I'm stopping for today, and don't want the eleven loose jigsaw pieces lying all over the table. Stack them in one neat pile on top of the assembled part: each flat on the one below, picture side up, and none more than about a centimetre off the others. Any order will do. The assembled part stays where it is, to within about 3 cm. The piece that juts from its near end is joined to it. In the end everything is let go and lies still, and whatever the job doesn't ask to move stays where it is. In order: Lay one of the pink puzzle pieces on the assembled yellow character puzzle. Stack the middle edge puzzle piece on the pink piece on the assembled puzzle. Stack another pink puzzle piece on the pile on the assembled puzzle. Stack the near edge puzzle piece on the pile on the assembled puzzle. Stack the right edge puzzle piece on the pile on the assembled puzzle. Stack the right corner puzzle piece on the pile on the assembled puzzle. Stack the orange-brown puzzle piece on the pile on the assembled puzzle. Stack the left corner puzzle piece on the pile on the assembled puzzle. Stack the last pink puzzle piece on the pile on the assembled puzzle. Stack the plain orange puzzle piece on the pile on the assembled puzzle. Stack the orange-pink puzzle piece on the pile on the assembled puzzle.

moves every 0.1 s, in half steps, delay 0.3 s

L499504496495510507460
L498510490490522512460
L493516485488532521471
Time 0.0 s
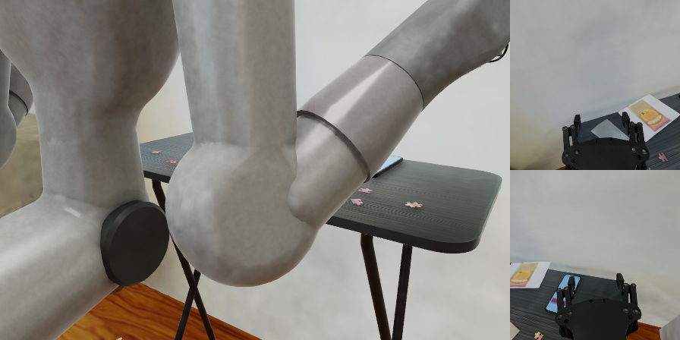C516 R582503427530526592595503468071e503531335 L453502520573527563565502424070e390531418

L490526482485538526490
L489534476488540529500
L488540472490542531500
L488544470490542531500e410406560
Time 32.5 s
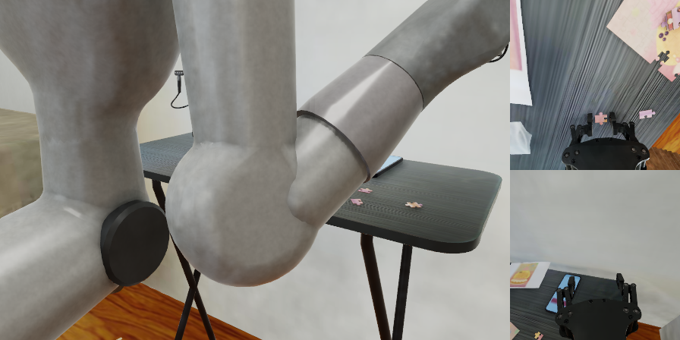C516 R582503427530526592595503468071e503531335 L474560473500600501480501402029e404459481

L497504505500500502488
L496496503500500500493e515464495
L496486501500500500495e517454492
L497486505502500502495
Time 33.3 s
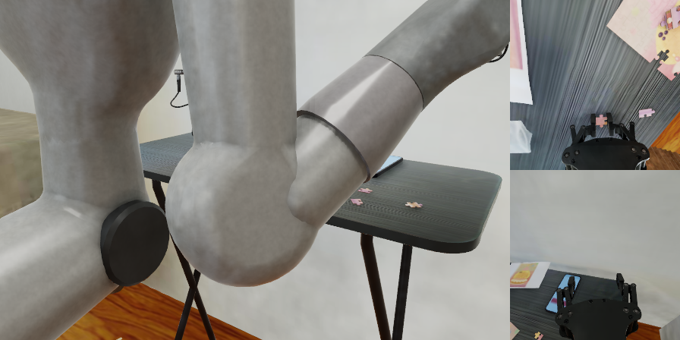C516 R582503427530526592595503468071e503531335 L474559474500600501480501402018e409449480

L507488494500516500500
L516476487500530500500
L536472466500546500500
L549476453500558500500
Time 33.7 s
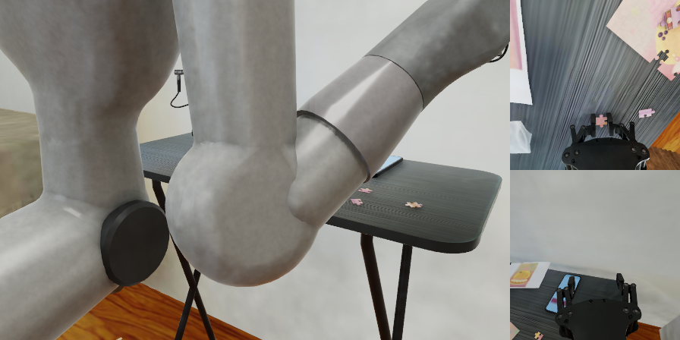C516 R582503427530526592595503468071e503531335 L474559473500600501477501403018e410448480

L559482439500562500500
L562486436502560500500
L566494433502560500500e575498478
L568498435502562500500e573508477
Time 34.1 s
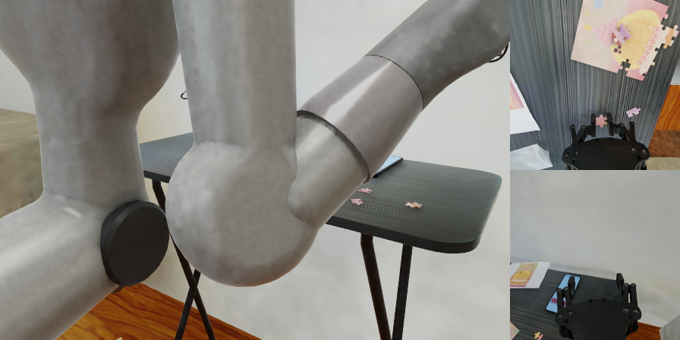C516 R582503427530526592595503468071e503531335 L482554465500600500445500416018e419442477

L563506432498560500500
L558510437498560500500
L543516454500550500500
L530522469502542502500e533532491
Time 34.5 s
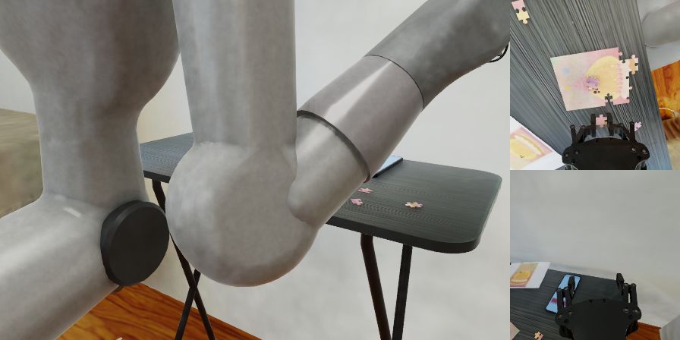C516 R582503427530526592595503468071e503531335 L495553452501600501414501448018e434440472

L515520483500526502500e511540506
L506516482496512501500
L503508495
hold
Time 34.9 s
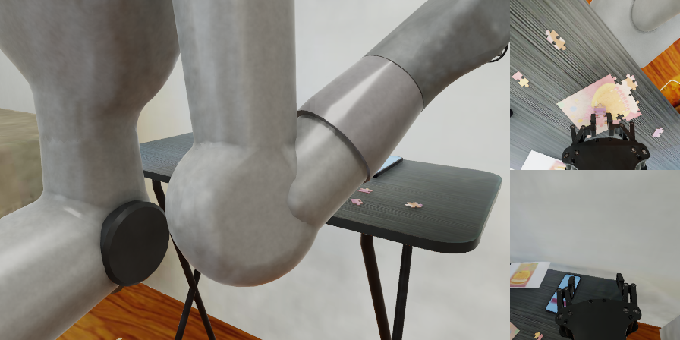C516 R582503427530526592595503468071e503531335 L503556444501600502402501480018e444442467

hold
hold
hold
hold
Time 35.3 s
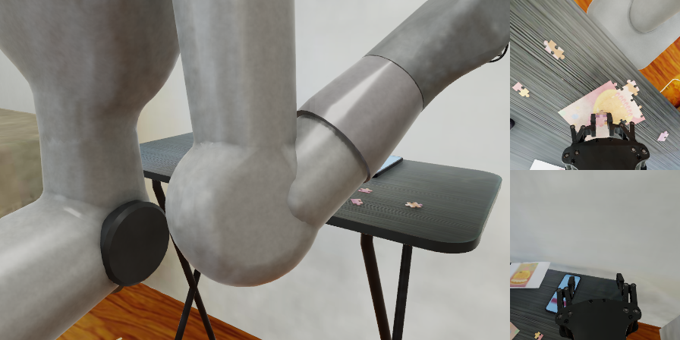C516 R582503427530526592595503468071e503531335 L504557443501600501401501484018e444445468

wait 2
L500500500500500500514
L500498500500500500512
L496490501500504500500
L494482501500508498495e482500512
L468474513500512498494e456492524
L443472518498512500500
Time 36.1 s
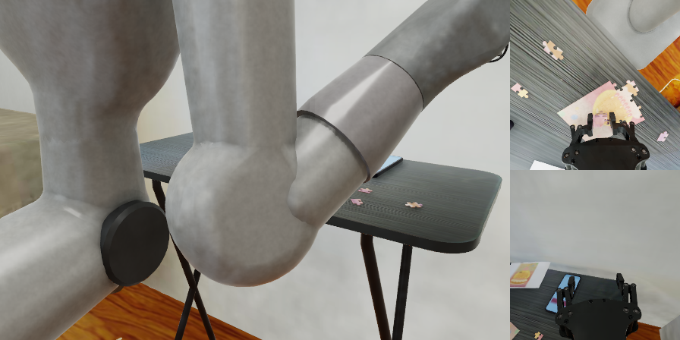C516 R582503427530526592595503468071e503531335 L503557442501600500401501485028e444445468

L416480530500512500500
L402492537502514500500
L399504536500514500500e402496531
L407510534500512500500e404510528
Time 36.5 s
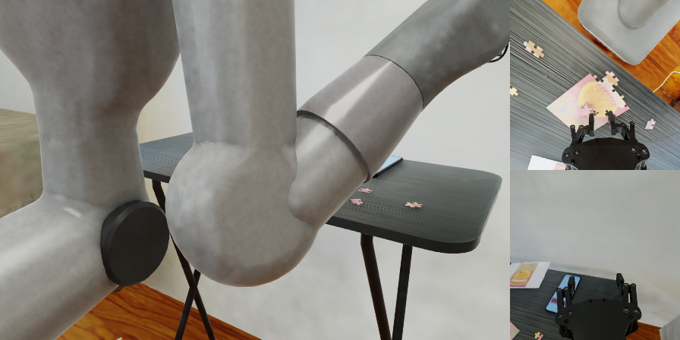C516 R582503427530526592595503468071e503531335 L495553445501600500400501494024e435443472

L426518520498508500500
L446520513498508500500
L471516508
L487512505e473528510
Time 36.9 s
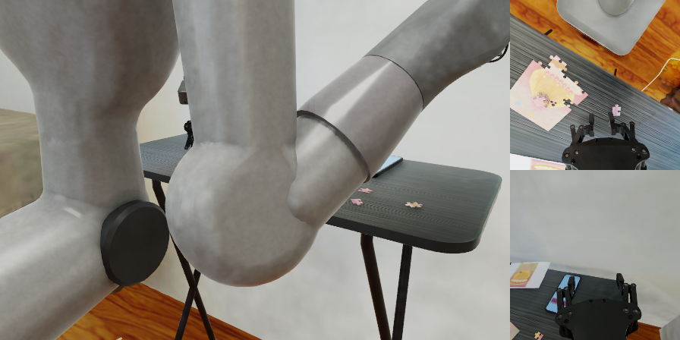C516 R582503427530526592595503468071e503531335 L476554452501600501400501504024e418441477

L498506500e479526508
L499504496
hold
hold
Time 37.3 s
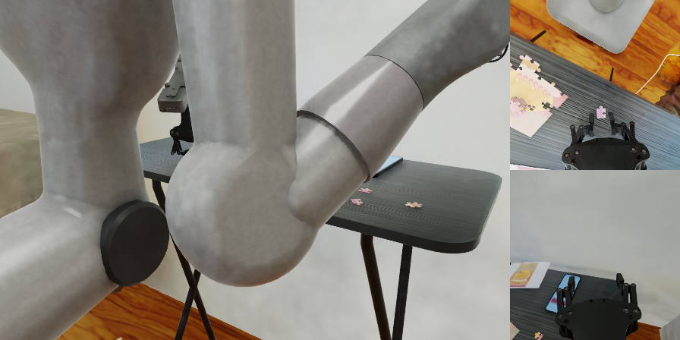C516 R582503427530526592595503468071e503531335 L470557454501600501400501508024e413443479

hold
L500506502500502498500
L500514502
L500518500
L500514500e493528506
L500508498500500500493e489528506
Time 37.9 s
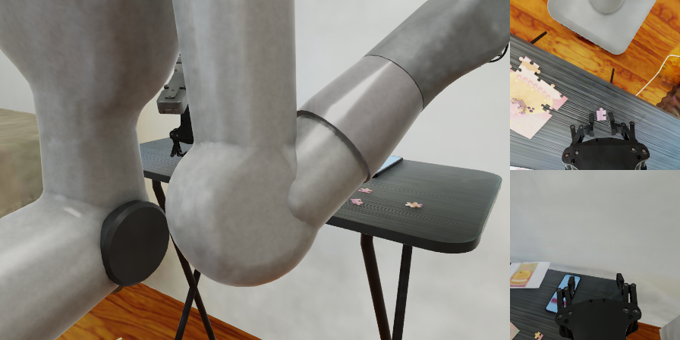C516 R582503427530526592595503468071e503531335 L470558454501600500400501508024e411445479

L499506496498498500493
L502506498500498500487
L502504498500500500491
L502494498500500500495
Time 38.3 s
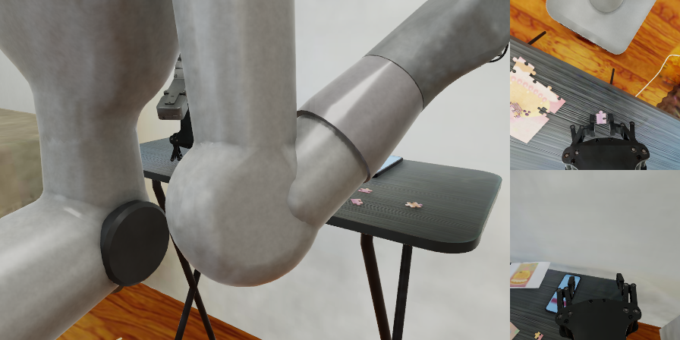C516 R582503427530526592595503468071e503531335 L470560454501600500400501508020e410449480

L502486498e486506501
L502488500e486506501
L502496500
L500498498500500498504
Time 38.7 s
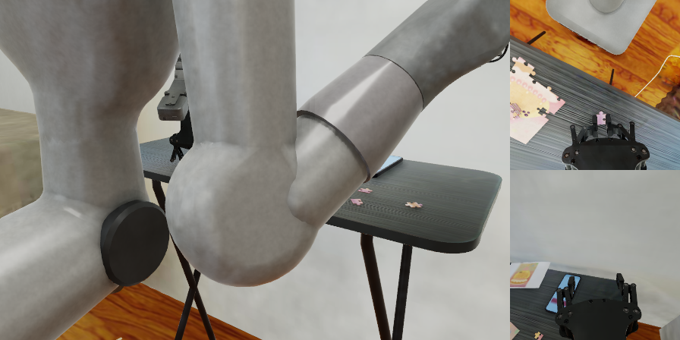C516 R582503427530526592595503468071e503531335 L470560454501600501400501508013e410449480

hold
hold
hold
hold
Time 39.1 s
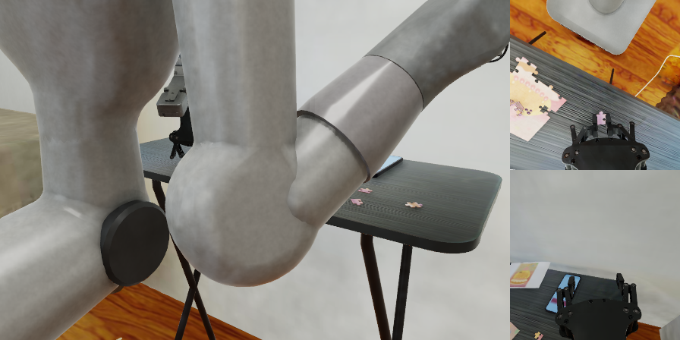C516 R582503427530526592595503468071e503531335 L470559454501600500400501508013e409450480

L516484497500496500500
L531470491500490500500
L570468481500486500500
L598472471500484500500
L613486462500484500500
